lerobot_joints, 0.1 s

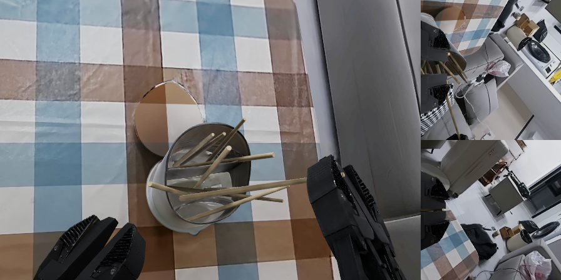R joints 18 -20 47 -121 -32 -12 -48, 369 -35 334, 95 5 -31, -13 -84 -53, 3. L joints 29 29 -9 -99 61 3 -32, 336 151 224, 76 -63 -16, -31 -57 76, 18. Camera 297 206 709, 25 -31 -92, -8 -95 30
{"right_j1.pos": 17.7, "right_j2.pos": -19.7, "right_j3.pos": 46.7, "right_j4.pos": -121.1, "right_j5.pos": -32.1, "right_j6.pos": -12.3, "right_j7.pos": -48.1, "right_grip.pos": 4, "left_j1.pos": 29.5, "left_j2.pos": 28.8, "left_j3.pos": -8.8, "left_j4.pos": -99.0, "left_j5.pos": 61.3, "left_j6.pos": 2.6, "left_j7.pos": -32.5, "left_grip.pos": 22}

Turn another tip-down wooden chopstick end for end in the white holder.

{"right_j1.pos": 16.0, "right_j2.pos": -19.7, "right_j3.pos": 49.2, "right_j4.pos": -120.9, "right_j5.pos": -27.8, "right_j6.pos": -8.8, "right_j7.pos": -53.1, "right_grip.pos": 0, "left_j1.pos": 30.6, "left_j2.pos": 29.2, "left_j3.pos": -9.1, "left_j4.pos": -100.4, "left_j5.pos": 57.8, "left_j6.pos": 1.3, "left_j7.pos": -29.6, "left_grip.pos": 23}
